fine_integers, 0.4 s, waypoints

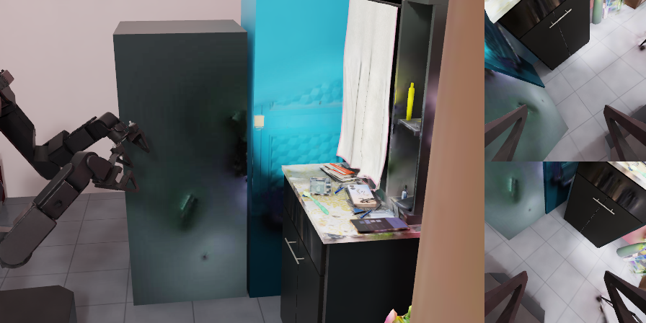R 546 -83 93, 64 34 -69, 62 -77 19, 99. L 592 192 96, 64 -24 -73, -59 -76 -26, 99. Base. Camera 598 -1779 787, 18 92 -34, 98 -19 0
54584,-8269,9332,-26137,-10385,-11886,9900,59213,19210,9612,-27071,10751,-11441,9919,0,0,0

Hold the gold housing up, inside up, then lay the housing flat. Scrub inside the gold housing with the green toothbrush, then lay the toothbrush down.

54583,-8266,9331,-26138,-10377,-11893,9900,59219,19200,9601,-27080,10746,-11440,9919,1724,-451,0
